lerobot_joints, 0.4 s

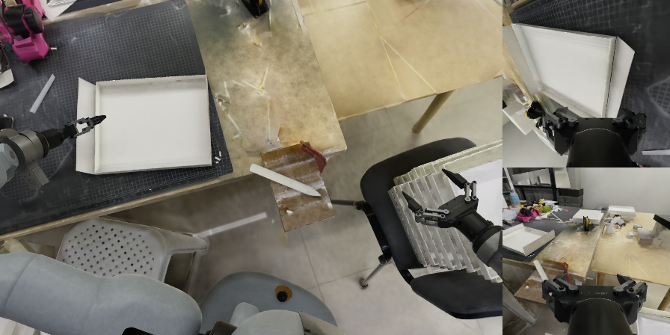R joints -31 9 -24 123 67 -18 -11, 452 -144 225, 56 66 -50, 77 -64 0, 102. L joints 57 14 49 -77 43 -7 -40, 346 665 66, 70 -18 -69, -36 75 -56, 102. Camera 113 122 1114, 25 10 -96, 37 -93 0
{"right_j1.pos": -31.3, "right_j2.pos": 8.7, "right_j3.pos": -24.2, "right_j4.pos": 123.1, "right_j5.pos": 66.7, "right_j6.pos": -18.5, "right_j7.pos": -11.3, "right_grip.pos": 100, "left_j1.pos": 56.8, "left_j2.pos": 14.0, "left_j3.pos": 48.9, "left_j4.pos": -76.9, "left_j5.pos": 43.2, "left_j6.pos": -6.7, "left_j7.pos": -40.1, "left_grip.pos": 100}

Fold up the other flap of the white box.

{"right_j1.pos": -31.3, "right_j2.pos": 8.7, "right_j3.pos": -24.2, "right_j4.pos": 123.1, "right_j5.pos": 66.7, "right_j6.pos": -18.5, "right_j7.pos": -11.3, "right_grip.pos": 100, "left_j1.pos": 59.2, "left_j2.pos": 16.1, "left_j3.pos": 45.2, "left_j4.pos": -81.6, "left_j5.pos": 41.7, "left_j6.pos": -5.1, "left_j7.pos": -37.9, "left_grip.pos": 100}
